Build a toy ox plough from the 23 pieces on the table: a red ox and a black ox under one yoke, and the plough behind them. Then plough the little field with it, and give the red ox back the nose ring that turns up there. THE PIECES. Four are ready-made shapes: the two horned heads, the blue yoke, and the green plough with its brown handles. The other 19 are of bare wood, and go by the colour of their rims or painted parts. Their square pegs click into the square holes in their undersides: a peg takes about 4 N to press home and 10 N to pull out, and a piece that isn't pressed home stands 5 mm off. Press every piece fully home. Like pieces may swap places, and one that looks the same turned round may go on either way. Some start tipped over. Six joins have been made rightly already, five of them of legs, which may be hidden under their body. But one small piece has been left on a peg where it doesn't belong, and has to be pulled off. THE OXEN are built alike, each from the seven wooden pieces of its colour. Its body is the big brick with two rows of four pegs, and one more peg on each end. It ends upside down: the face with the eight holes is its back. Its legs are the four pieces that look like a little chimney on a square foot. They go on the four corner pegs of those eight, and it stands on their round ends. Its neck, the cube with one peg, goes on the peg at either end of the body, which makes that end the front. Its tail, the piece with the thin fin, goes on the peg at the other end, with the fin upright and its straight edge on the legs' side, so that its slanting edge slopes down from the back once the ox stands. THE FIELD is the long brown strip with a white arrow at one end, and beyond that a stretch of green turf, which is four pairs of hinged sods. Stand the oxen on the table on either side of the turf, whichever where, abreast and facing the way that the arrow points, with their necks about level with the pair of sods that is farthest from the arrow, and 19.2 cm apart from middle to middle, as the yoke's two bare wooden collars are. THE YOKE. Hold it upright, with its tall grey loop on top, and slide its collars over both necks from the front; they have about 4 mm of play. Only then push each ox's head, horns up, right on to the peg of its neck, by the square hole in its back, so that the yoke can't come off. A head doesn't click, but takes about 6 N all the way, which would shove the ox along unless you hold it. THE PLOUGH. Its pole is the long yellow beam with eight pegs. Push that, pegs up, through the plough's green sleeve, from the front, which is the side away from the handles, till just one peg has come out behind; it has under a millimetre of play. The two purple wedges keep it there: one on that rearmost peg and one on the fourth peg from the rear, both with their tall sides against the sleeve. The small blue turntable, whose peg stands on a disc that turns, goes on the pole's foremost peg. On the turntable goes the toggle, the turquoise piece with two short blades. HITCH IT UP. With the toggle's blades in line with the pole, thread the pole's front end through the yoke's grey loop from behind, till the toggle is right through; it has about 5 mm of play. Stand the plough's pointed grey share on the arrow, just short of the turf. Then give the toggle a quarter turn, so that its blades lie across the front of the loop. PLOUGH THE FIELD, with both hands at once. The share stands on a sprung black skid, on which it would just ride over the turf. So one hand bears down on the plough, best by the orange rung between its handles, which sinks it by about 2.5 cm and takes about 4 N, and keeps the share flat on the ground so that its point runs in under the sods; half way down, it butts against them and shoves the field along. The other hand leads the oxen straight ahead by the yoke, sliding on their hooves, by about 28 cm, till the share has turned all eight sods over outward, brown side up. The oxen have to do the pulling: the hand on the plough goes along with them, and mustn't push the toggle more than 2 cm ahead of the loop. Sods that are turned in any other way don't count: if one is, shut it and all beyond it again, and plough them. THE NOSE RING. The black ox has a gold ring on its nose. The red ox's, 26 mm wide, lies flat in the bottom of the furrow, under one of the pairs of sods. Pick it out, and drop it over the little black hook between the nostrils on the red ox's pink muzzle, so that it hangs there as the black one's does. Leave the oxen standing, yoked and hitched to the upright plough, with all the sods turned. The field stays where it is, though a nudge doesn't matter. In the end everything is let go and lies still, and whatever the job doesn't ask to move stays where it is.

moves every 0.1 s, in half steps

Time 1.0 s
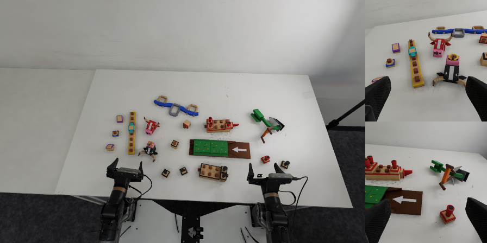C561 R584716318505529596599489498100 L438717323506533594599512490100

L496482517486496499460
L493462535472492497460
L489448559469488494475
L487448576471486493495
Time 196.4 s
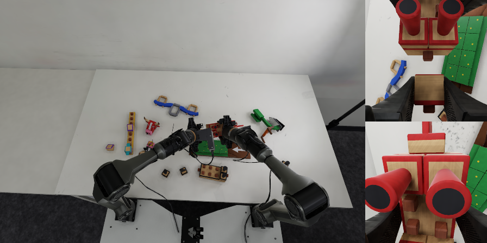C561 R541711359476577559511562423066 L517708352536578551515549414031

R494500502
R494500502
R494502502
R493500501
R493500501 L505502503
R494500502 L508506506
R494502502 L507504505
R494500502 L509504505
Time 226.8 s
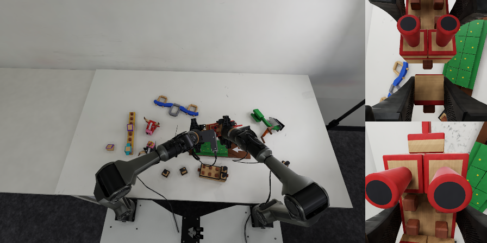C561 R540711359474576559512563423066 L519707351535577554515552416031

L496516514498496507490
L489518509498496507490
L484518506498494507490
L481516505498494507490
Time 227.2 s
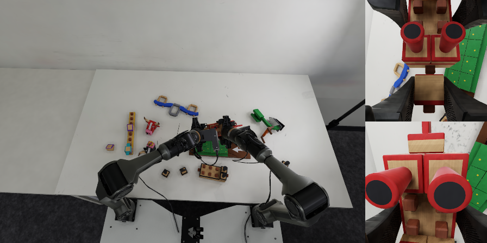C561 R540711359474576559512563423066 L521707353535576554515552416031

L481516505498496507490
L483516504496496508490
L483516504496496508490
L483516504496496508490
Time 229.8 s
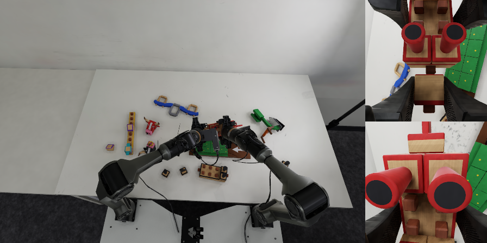C561 R540711359474576559512563423066 L521707353535576554515553416031

L483518501497496505490
L474520500495496507490
L469522500495496507490
L466524500497496505490
L463520499498498507490
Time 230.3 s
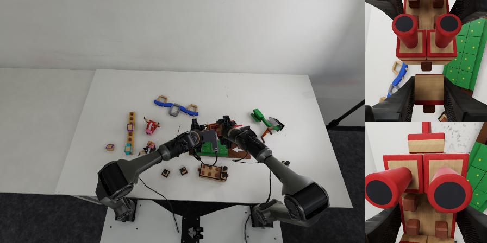C561 R540711359474576559512563423066 L519709352534577554515552416031

L464516501
L463516502
L464516504
L470514504
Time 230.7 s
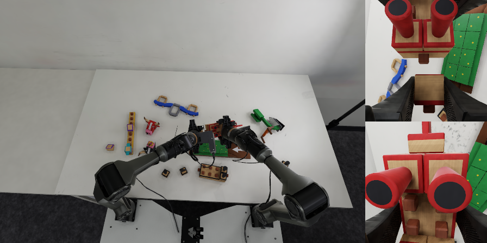C561 R540711359474576559512563423066 L517710351534577554514552416031

L475510505
L478510505
L478510505
L478510505
L478510505
L477510506
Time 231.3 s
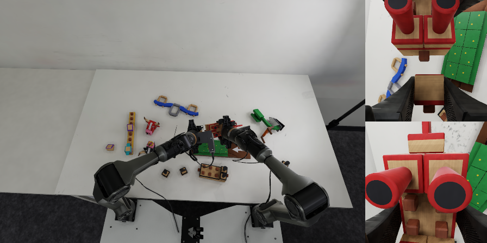C561 R540711359474576559512563423066 L516710351533578554514552416031

L481508503
L488506502
L492504499
L493504501
L493504501
L493504501
L493504501
L493504501
L493504501
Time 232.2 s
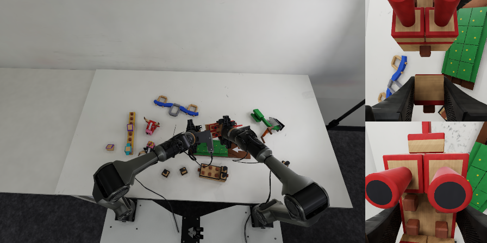C561 R540711359474576559512563423066 L515711352532578554514552416031

L494502499
L496502498
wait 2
L503494500
L508486501
L514486501
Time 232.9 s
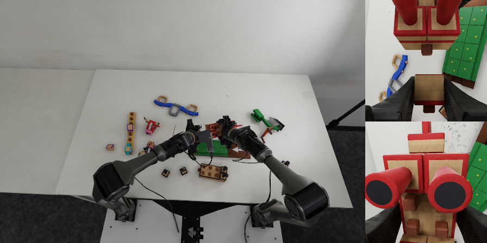C561 R540711359474576559512563423066 L514709352532578554514552416031

L518490503
L517498502
L513504500
L510506497
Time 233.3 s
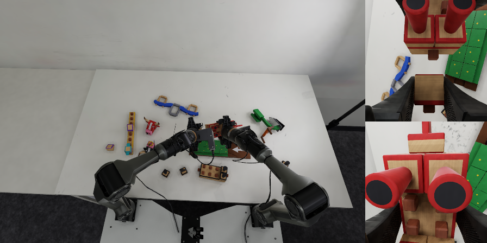C561 R540711359474576559512563423065 L516708353532578555515553416031

L507506496
L509506495
L507506496
L507506496
L507506496
L507506496
L507506496
L507504496
L505502496
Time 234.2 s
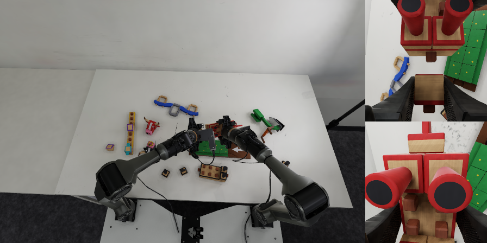C561 R540711359474576559512563423065 L516709353531578554514552416031

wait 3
L506502498
L512502498
L514502498
L514502501
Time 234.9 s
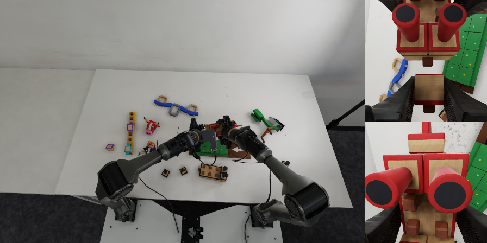C561 R540711359474576559512563423065 L518709352532578553514552416031

L508500504
L503500503
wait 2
L503500503
L507500505
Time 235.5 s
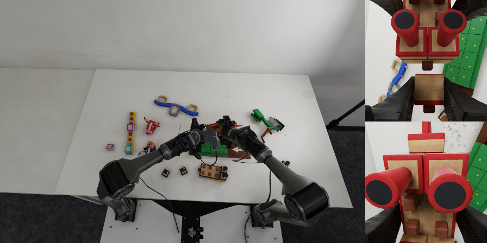C561 R540711359474576559512563423065 L519709353532578553515551416031

L505500506
L503498503
hold
hold
L503498503
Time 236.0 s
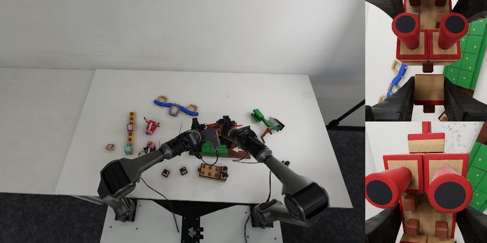C561 R540711359474576559512563423065 L520709353531579553515551416031

L507498505
L507500505
L508500504
L510500502
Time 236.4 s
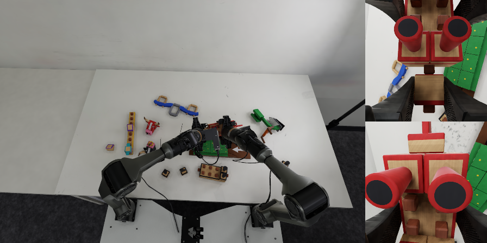C561 R540711359475576559511563423065 L520709353531579553515551415031

L511500504
L510502502
L510502502
L508500501
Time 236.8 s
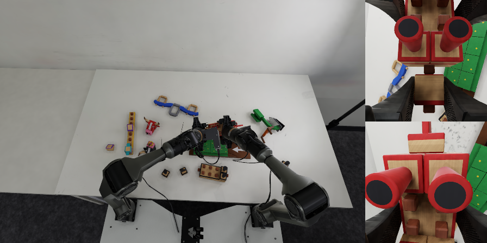C561 R540711359475576559511563423065 L521709354530579553515551415031

L508500501
L508500501
L508496501
L508496501
L508496501
L508498501
L508498501
L507496499
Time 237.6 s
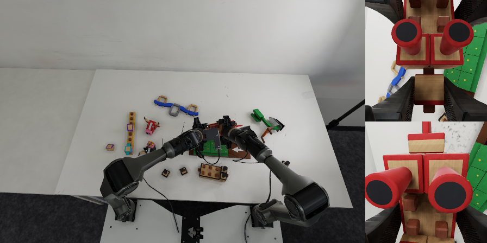C561 R540711359475577559512563423065 L521710354530579553515551415031

L506496501
L506496501
L506496501
L508494501
L507494499
L507494499
L504494499
L504492499
L506492498
L506492498
L506492498
L506492498
L507492499
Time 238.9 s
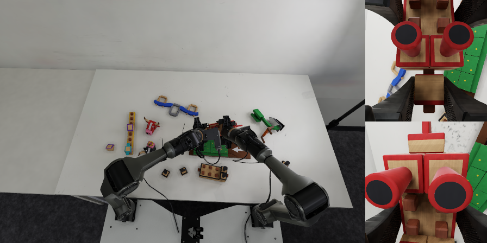C561 R540711359475577559512563423065 L522710354530579553515551415031

L507494499
L506494501
L506494501
L506494501
L506494501
L506494501
L504494499
L504494499
L504494499
L504494499
L504494499
L504494499
L504496499
L504496499
L504496499
L504496499
L496496498
L487496497
L481496495
L475496495
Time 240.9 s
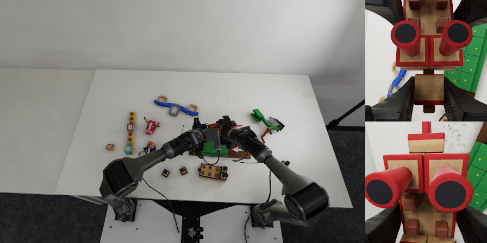C561 R540711359474576559512563423065 L521710353531578554514552416031

L475496495
L473494496
L472496497
L469504497
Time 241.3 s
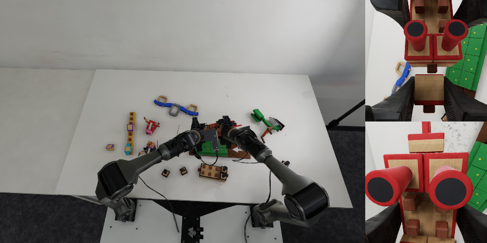C561 R540711359474576559512563423065 L520706352534576555514554417031

L466514497495496504490
L469518500494496505490
L473518502494494505490
L474518503495494507490
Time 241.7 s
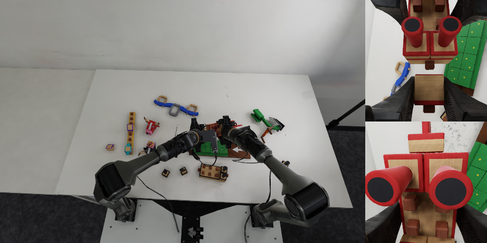C561 R540711359474576559512563423065 L519706351535576555514553417031

L475518505495494507490
L474518506495494507490
L474520506494494505490
L474520506494494505490
L475518505495494507490
L475518505495494507490
L475518505495494507490
L474518506495494507490
L474518506495494507490
L474518506495494507490
L478520505496492508490
L482522507499492511490
L484520506499492508490
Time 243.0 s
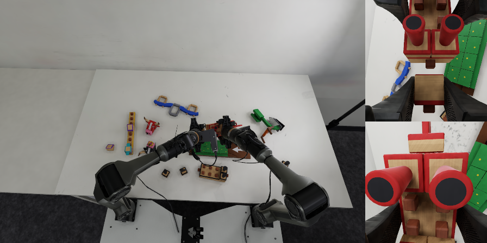C561 R540711359474576559512563423065 L519706352534576555515554417031

L485520504499494508490
L487518503496496508490
L487518503496496508490
L487518503496496508490
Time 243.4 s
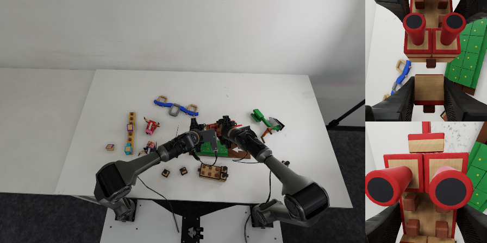C561 R540711359474576559512563423065 L519706352533576556516554417031

L487518503496496508490
L487518503498498507490
L487516503497498505490
L487516503497496505490
L487516503498498507490
L487516503497498505490
L487516503497498505490
L487516503498498507490
L493518504495498507490
L499520506495498507490
L501520504495498507490
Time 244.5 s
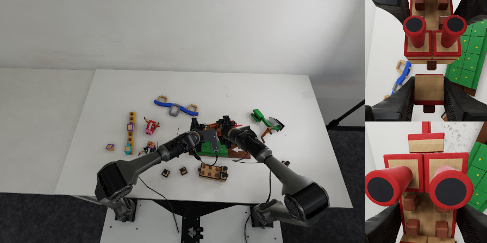C561 R540711359474576559512563423065 L520706352533576556515554417031

L495520504495496507490
L491518502495496507490
L488518502495496507490
L490518500495496507490
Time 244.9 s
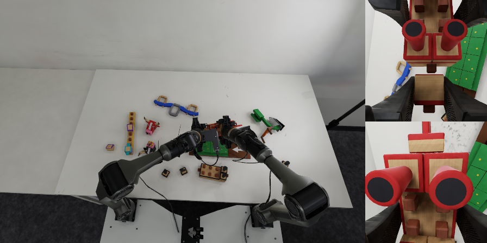C561 R540711359474576559512563423065 L520707352533576556515554417031

L489518499495496507490
L487518500495496507490
L488518502495496507490
L488516502495496504490
L488516502495496504490
L488518502495496507490
L488518502497496505490
L488516502497496505490
L487518500494496505490
L480520501495496507490
L473522499497496505490
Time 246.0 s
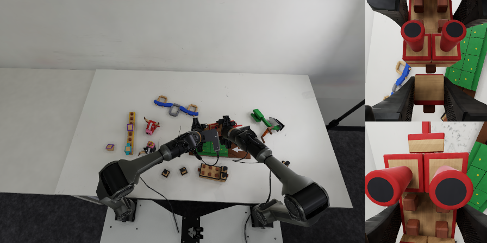C561 R540711359474576559512563423065 L520707352532577556515554417031

L469524500497496505490
L469522500497496505490
L470516501
L468514503
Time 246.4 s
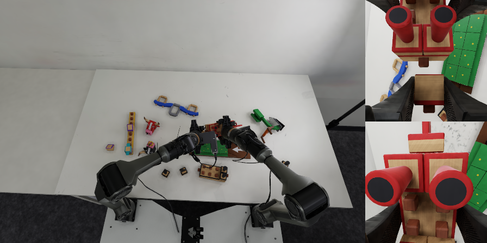C561 R540711359474576559512563423065 L518709351532577555514553416031

L470514504
L474512506
L480510507
L482510507
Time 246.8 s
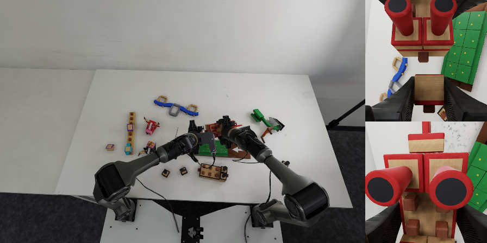C561 R540711359474576559512563423065 L517709351532577555514553417031

L482510507
L484510506
L481510505
L481510505
L484510506
L484510506
L482510507
L482510507
L484510506
L484510506
L488506507
L495500509
L498498510
L499500511498496504490
L494510508495496507490
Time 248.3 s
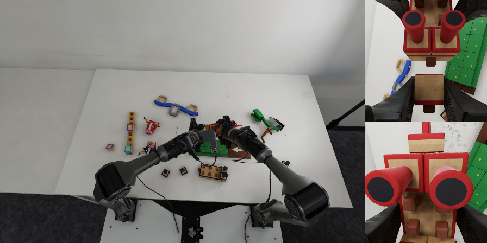C561 R540711359474576559512563423065 L518706352533576556515554417031

L496516508495496507490
L498520507496496508490
L497520505495496507490
L493520504495496507490
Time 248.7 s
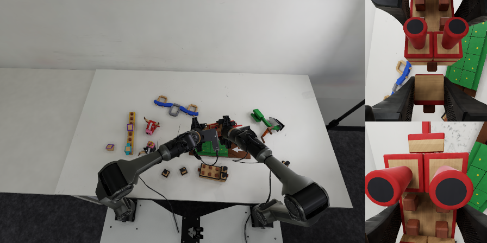C561 R540711359474576559512563423065 L520706353533576556515554417031

L490518503495496507490
L488518502495496507490
L488518502495496507490
L488518502495496507490
L488516502497496505490
L487516500497496505490
L487518500495496507490
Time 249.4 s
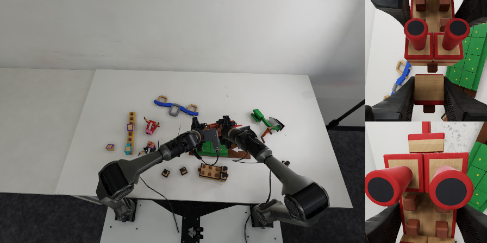C561 R540711359474576559512563423065 L520706353532576556515554417031

L487518500495498507490
L486516502497498505490
L487516503497498505490
L487516503497496505490
L487516503497496505490
L493518501497496505490
L499520498497496505490
L497520500497496505490
L494518502497498505490
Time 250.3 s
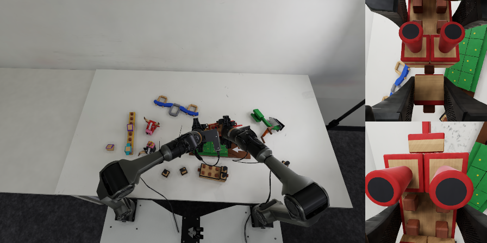C561 R540711359474576559511563423065 L521707352532577556516554417031

L491516505497498505490
L491516505498498507490
L491516505497498505490
L491516505497498505490
L491516505497498505490
L491514505497498505490
L491514505497498505490
L491514505497496505490
L491516505497496505490
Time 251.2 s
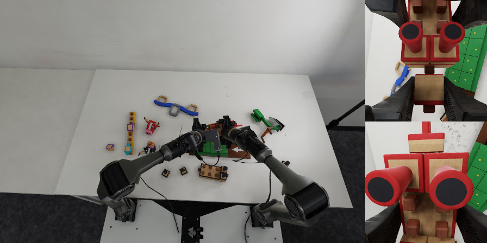C561 R540711359475576559511563423065 L521707352532577556515554417031

L491516505497496505490
L490516503497496505490
L490516503497496505490
L481518503497496505490
L476518502497498505490
L472520500497498505490
L470518501498498504490
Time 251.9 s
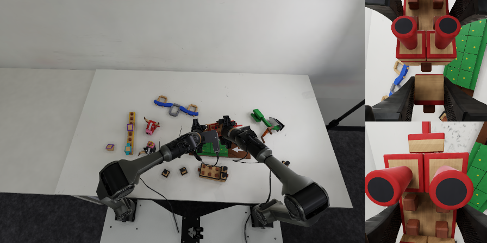C561 R540711359475576559511563423065 L520708352532577555514554417031

L470514501
L467514504
L467514504498496504490
L473512505498496504490
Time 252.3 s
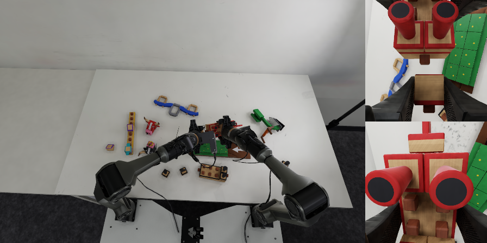C561 R540711359475576559511563423065 L517709351532577555514554417031

L478512505497496505490
L482510507498496504490
L482510507
L484510506
L484510506
L484510506
L484510506498496504490
L484510506498496504490
L485510504
L485510504
L485510504
L485508504
L487508506
L487508506
L487508506
L485508504
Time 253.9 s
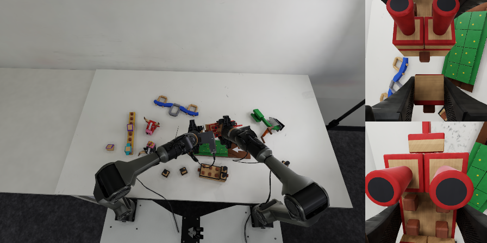C561 R540711359475576559511563423065 L517709351532577555514554417031

L487508503
L490506503
L490504503
L490504503
L490506503
L491504502
L491504502
L491504502
L491504502
L491504502
L493504501
L493504501
